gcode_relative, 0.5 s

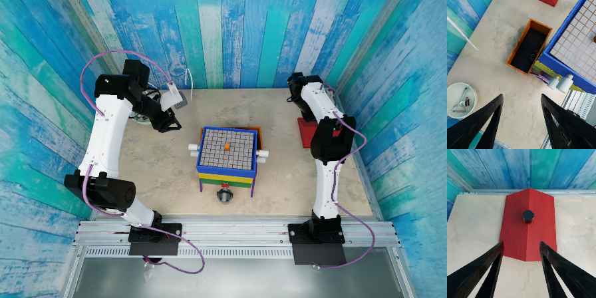R 474 -367 129, 9 -66 -75, -100 -7 -6, 51. L 322 206 294, 25 -43 -86, -88 -48 -1, 59. Camera -108 22 852, 49 3 -87, 1 -100 -2

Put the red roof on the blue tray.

T1 G91 G1 X1.2 Y-10.3 Z-12.0 A0.2 B-0.1 C-0.1 S52.1
T2 G91 G1 X0.0 Y0.0 Z0.0 A0.0 B0.0 C0.0 S57.7
